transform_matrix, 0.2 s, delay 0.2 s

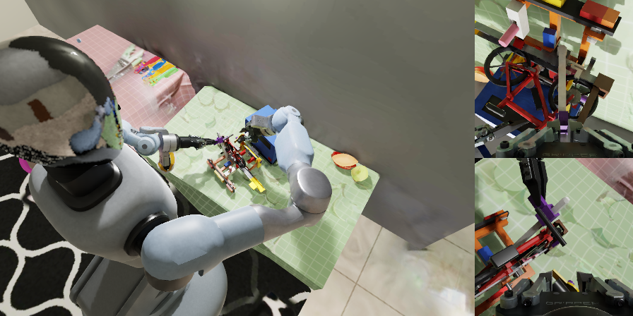R 548 89 161, -6 64 -77, 72 56 41, 28. L 457 156 149, 81 -37 -45, 15 88 -46, 10. Camera -15 -393 1122, 41 36 -84, 67 -75 0
right matrix: -0.695 0.716 -0.063 0.548 0.524 0.565 0.637 0.089 0.492 0.410 -0.768 0.161; gripper: 0.028
left matrix: -0.561 0.151 0.814 0.457 -0.303 0.877 -0.372 0.156 -0.770 -0.455 -0.447 0.149; gripper: 0.010

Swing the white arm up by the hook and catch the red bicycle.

right matrix: -0.695 0.716 -0.064 0.548 0.523 0.565 0.638 0.089 0.493 0.410 -0.767 0.161; gripper: 0.029
left matrix: -0.564 0.150 0.812 0.456 -0.302 0.878 -0.372 0.156 -0.769 -0.455 -0.449 0.147; gripper: 0.000
